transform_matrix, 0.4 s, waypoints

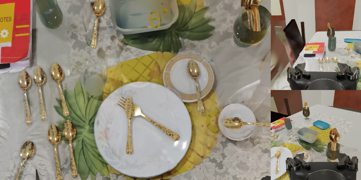R 297 -448 317, 76 31 -57, 39 -92 1, 89. L 300 219 158, 95 -14 -27, -15 -99 -1, 89. Camera 155 -22 1174, 25 -8 -97, -29 -96 0
right matrix: 0.518 0.389 0.762 0.297 0.229 -0.921 0.315 -0.448 0.824 0.011 -0.566 0.317; gripper: 0.089
left matrix: 0.263 -0.151 0.953 0.300 -0.048 -0.989 -0.143 0.219 0.964 -0.008 -0.267 0.158; gripper: 0.089

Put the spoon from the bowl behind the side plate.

right matrix: 0.546 0.488 0.681 0.291 0.351 -0.872 0.342 -0.442 0.761 0.053 -0.647 0.283; gripper: 0.057
